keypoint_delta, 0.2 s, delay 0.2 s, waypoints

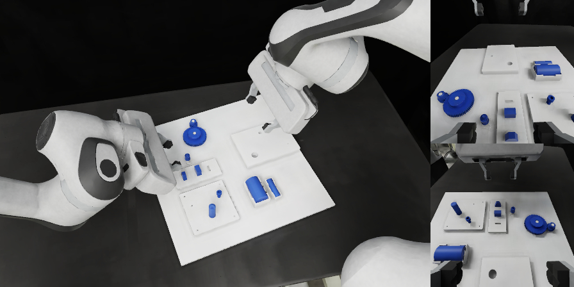R 103 637 543, -53 82 -19, -36 -2 93, 76. L -95 684 459, 67 69 29, 38 3 -93, 49. Camera 796, 0 81 58, 100 0 0

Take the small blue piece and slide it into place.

R503491500502497491497500499 L490486488509502468486507521
